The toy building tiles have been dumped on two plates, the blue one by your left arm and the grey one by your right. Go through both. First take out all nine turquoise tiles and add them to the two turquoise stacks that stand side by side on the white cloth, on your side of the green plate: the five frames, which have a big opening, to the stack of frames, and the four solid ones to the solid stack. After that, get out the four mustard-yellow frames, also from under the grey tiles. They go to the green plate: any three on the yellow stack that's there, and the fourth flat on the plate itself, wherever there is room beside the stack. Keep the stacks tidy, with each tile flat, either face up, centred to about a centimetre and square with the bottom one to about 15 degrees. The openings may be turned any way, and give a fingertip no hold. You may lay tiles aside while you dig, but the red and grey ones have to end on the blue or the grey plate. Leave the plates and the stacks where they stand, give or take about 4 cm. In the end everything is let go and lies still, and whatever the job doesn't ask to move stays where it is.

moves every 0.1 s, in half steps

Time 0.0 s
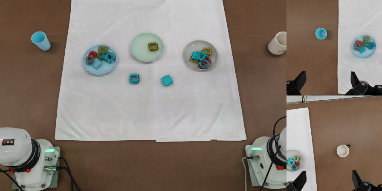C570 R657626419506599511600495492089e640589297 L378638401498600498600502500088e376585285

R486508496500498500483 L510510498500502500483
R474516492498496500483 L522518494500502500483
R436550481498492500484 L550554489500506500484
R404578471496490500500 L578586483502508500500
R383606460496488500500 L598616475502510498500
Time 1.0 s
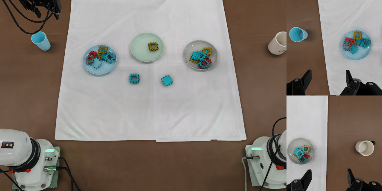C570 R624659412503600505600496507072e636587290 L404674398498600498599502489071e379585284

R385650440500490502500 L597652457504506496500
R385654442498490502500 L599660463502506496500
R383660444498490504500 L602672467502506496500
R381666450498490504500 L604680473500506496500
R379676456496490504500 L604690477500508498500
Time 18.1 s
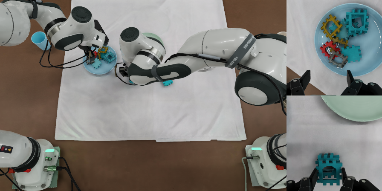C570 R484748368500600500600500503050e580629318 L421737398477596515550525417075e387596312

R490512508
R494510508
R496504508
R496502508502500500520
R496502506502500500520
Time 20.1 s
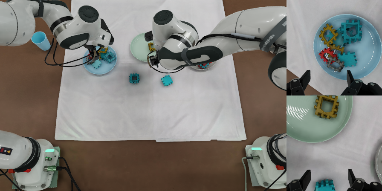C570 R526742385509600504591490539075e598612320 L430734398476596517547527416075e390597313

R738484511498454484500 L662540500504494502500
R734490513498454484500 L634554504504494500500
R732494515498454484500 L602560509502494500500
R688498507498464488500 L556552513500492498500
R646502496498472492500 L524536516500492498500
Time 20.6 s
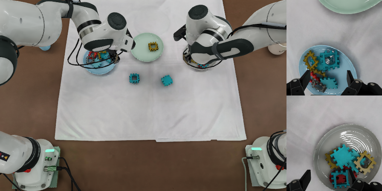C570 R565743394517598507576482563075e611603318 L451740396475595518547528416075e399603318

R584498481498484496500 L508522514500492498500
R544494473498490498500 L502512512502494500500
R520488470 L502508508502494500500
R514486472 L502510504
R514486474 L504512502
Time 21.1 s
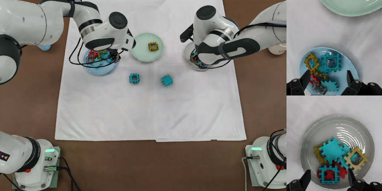C570 R571744395518598507572482567075e614602318 L451740398475595519548529417075e399605320

R514486474 L504512500
R514486476 L506510500
R514490480 L504504500
R510496488 L504500500
R508500496
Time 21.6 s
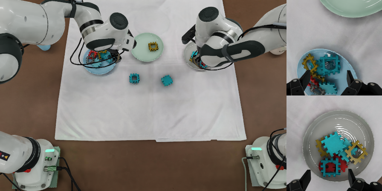C570 R573741391518598507571482568075e616600315 L452742398475595518550529418075e399606321

R502504502 L500496498
R498506506
R496506506
R494506504
R494506504
R496506504
R496506506
R496506506
R496506506
R496504506
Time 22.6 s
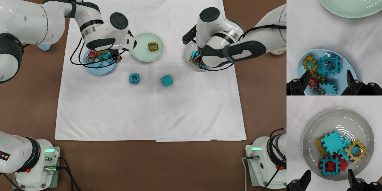C570 R573742391518598507571482568075e616600315 L452742398475595518550529418075e399606321

R496502506
R498500506
hold
hold
hold
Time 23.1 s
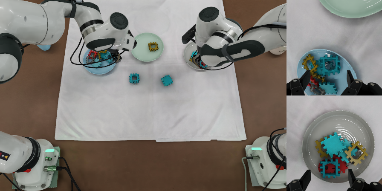C570 R573742392518598507571482568075e616600316 L452742398475595518550529418075e399606321

hold
hold
hold
hold
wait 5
R496498508494492498490 L494520504500500498490
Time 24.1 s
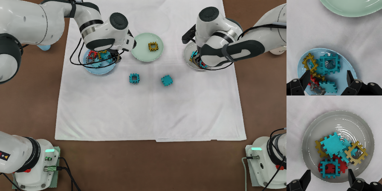C570 R573742392518598507572482567075e616601316 L451742398475595518549529418074e399606321

R490496520486482498490 L488540506500498498490
R473508550466454502491 L486552508500498498491
R453524577448432507500 L490560512
R445540577446436511500 L496558512
R443554571454448515500 L502550514
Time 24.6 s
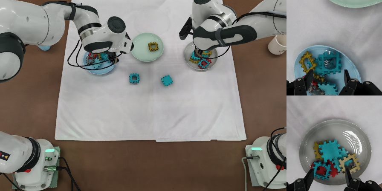C570 R572741401521598494549495587065e615607324 L448747398474595518549529418065e399607323

R451564541468468514500 L506542514
R462560511480482512500 L508534514
R468546492486490512500 L510526516
R474532484490494510500 L512522516
R478520486492496510500 L512518516
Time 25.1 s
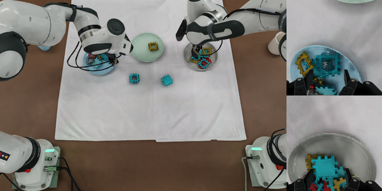C570 R570751404520597486541504591065e613617334 L447750398474595518549529418065e400609324

R480516490494496510500 L512518516
R480516492496496510500 L512518514
R480518492496496510500 L512518514
R480516494496496510500 L512516514502500498465
R480514494496496510500 L510512510502500498465
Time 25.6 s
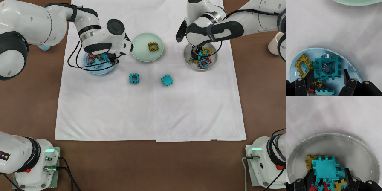C570 R570753404521597485541505591065e613618335 L448751399475595518550529418057e400609325

R480512496496496510500 L508502508500500498466
R480508498498496510500 L504494502500500500480
R478508498498496512500 L504480500500500500480
R480508496496498510500 L502468498500500500480
R486504494496498508465 L500456496
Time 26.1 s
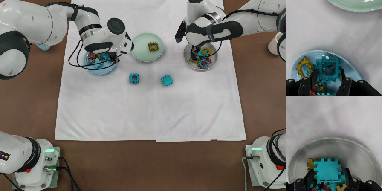C570 R568754404518597485539507592065e612618335 L449751401476595519550529419050e400610325

R494500496498500504465 L498444492
R496494498500500502465 L510438470492508500490
R498490496500500500480 L525436450486516498490
R500476496500500500480 L563434401474536490490
R500460496500500500480 L594434363464554483490
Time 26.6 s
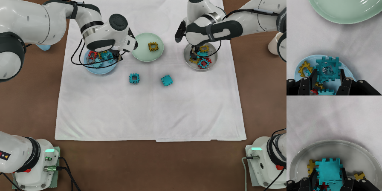C570 R567754403516597485538508592050e613618335 L457744397481597518543524413050e400607323

R502442496 L610446334460566479490
R504428496 L612458324460572475490
R502430486500510496490 L584476351468560480490
R496440476502522496490 L558492385476548482490
R479450458508548492490 L521496428484528488490
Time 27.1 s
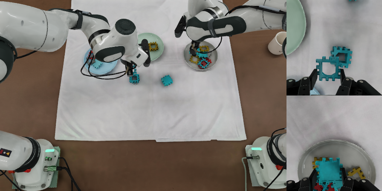C570 R565746404513598485543508590050e613615332 L478740373497600504510504401050e398604319

R463458439512574490490 L501496458490516492490
R453462423516590488490 L490492474492508496490
R447464419518596488490 L488490478492506496490
R449464421520598488490 L490490478492506498490
R455466425520600488490 L492490476492504498490
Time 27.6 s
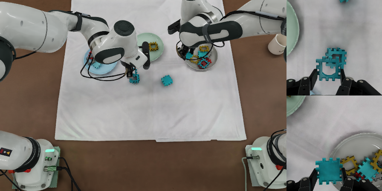C570 R553743395510599486580500560050e610611327 L479740372499600503506503400050e398604319

R457470427520600490490 L492490480494504498490
R457472429520602492490 L490490484
R457476429518602494490 L490490492
R457478429518602494490 L494490496
R457480429516602496490 L498492500
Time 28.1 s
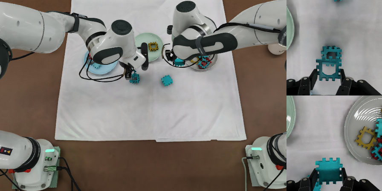C570 R539741383506599492600494494050e605607319 L478739369500600500504500400050e396603318

R457480429516602496490
R457482429514602498490
R455484431514602500490
R455488431512602500490 L502504500
R455490431512602502490 L502504500
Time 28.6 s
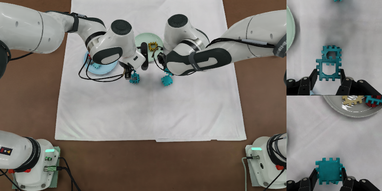C570 R527741371501600497576497436050e601605312 L478738369500600500504500400050e396602318

R469494444508584502490 L502504500
R481496456506566502490 L502504500
R500494472504540500490 L502504500
R512490486504524500490 L502504500
R516488492504514498490 L502504500
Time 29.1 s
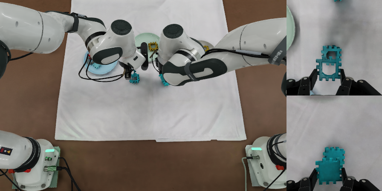C570 R521742366499600499553499415050e598605308 L478739369500600500504500400050e396602318

R516486494504510498490 L502504500
R514486490502508498490 L502504500
R512486488502508498490 L502504500
R510486488502506498490 L502504500
R508486490 L502504502
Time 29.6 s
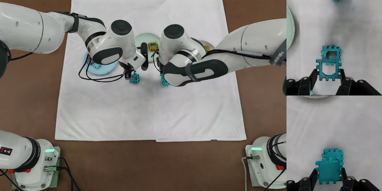C570 R522741365500600499550500413050e598604307 L478739369500600500504500400050e396602318

R506490494
R506496498
R504500502 L502500504
R502504504 L504498504
R498504504 L504498504
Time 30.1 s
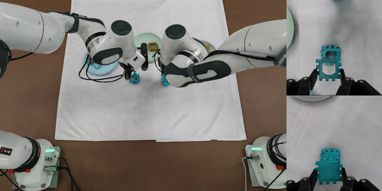C570 R524740364500600500549500413050e599602306 L478739369500600500504500400050e396602318

R498504502 L504498504
R496504502 L502498504
R496504502
R496504502
R496504502
R498504502
R498504502
R502522504496496498490 L514518496500498502490
R506540506494494494490 L526534494
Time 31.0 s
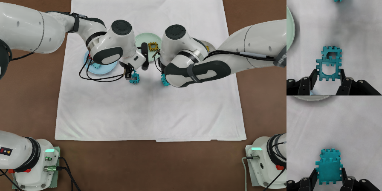C570 R524741364501600500549499413050e599603306 L478739369500600500504500400050e397603318

R506552508494494494490 L526546496
R502556510494494496490 L520554498
R498548512496496498490 L510548506
R494536514 L502538512506498502490
R490520514 L498522514508498502490
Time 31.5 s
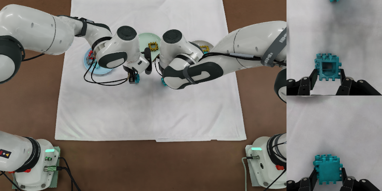C570 R526750363504600497550495413050e595607309 L481748367500600497505497400050e401607322

R490508514 L498508514508500502490
R490502514 L498500512508500502490
R492500512 L498496512508500502490
R492500510 L496498510508500502490
R494502506 L496498510508500502490
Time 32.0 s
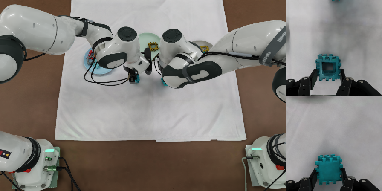C570 R525750365504600497551496414050e595608310 L482749368500600498506498400050e401608323

R496506502500498502520 L496502508506500502520
R498510498500500500520 L498504504504500502520
R498506496500500500520 L498502500502502500520
R500502496500500500513 L498500500500502500512
R498486498 L498490500
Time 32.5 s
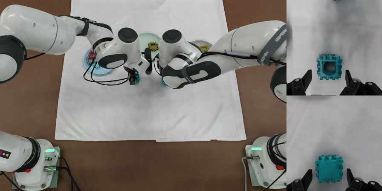C570 R524751365503600497552496414070e594608311 L481749369499600501506501400070e401608323

R500476500 L498480500
R500460498 L498464500
R504446496 L496450498
R528442502498494496511 L474448504500500498505
R552442509498486494511 L452448507500500496505
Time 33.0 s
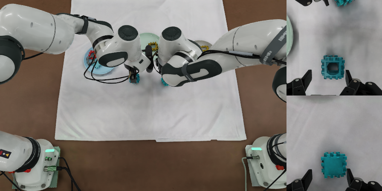C570 R523747367502600498553497415075e596607311 L482745371500600503506503400072e399607322

R606448533500468488511 L398458527500500490505
R653454556502454484500 L351466538500502484500
R693464571504444480500 L317476549502502478500
R711470573504440478500 L299482551504500476500
R713478567502438476500 L299490549506500476500
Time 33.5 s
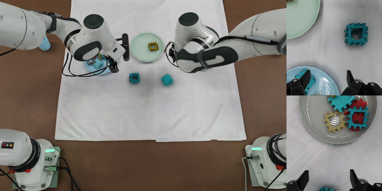C570 R547743382509600501576494435081e604603313 L458741384511599506507505400075e385600319

R707482563500436476500 L309494545506500476500
R665490542500448478500 L319500543506502476500
R628496526500460482500 L325506546506502476500
R574494503502476488500 L362512534506502480500
R538492491502486494500 L402518525504500482500
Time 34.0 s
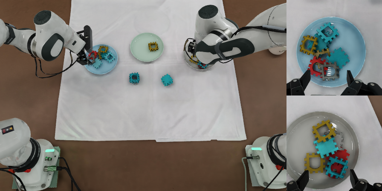C570 R572744393518598503589485458081e610602315 L423742396523597511509510401075e367599317

R520488484502492496500 L458516505500502486500
R516486484504494496500 L500510494498502488500
R516486486504496496500 L518502490498504492500
R516486486 L518494492500504494500
R514486484 L512492494
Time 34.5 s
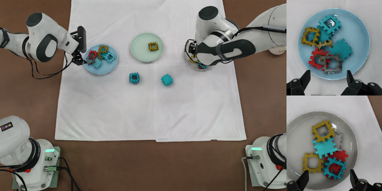C570 R573744392519598504591484461081e610601315 L420744397527596511509509401075e361601319

R510486488 L506494496
R506488492 L500496496
R504492496 L496498496
R500498500 L494498496
R500504504 L496500494
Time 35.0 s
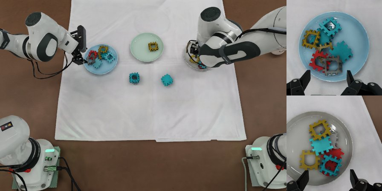C570 R575742390519598506591484461081e612599312 L420744397529595511508509401075e361601319

R498506504 L498500494
R498506506 L500500494
R498506506
R498506504
R498506504
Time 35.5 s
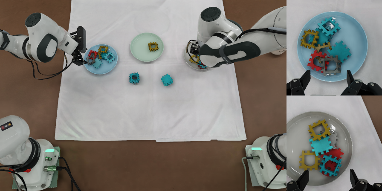C570 R575742390520598506590484460081e612599312 L420744396529595511508509401075e361601319

R498506504
R498506504
R498506504
R498504504
R498502506
R498500506
R498498506
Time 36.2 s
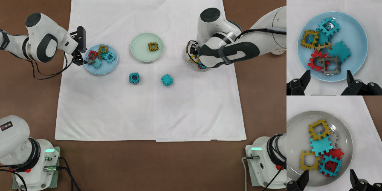C570 R575743390520598506590484460081e611600313 L420744396529595511508509401075e361600319

R498498504
hold
hold
hold
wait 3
R508520500500500504491 L510520500498490500490
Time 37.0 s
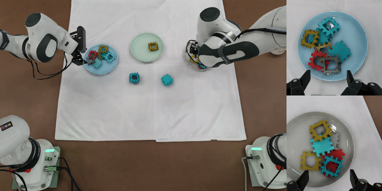C570 R574743391519598506590484460081e611600313 L420744396529595511508509401074e361600318

R514540502500500510491 L520538500496484502490
R514552502500500510491 L524550502496484502491
R516558500498500508500 L528554504496490500500
R512548494498498506500 L526548508498494498500
R506534494498498506500 L520544512
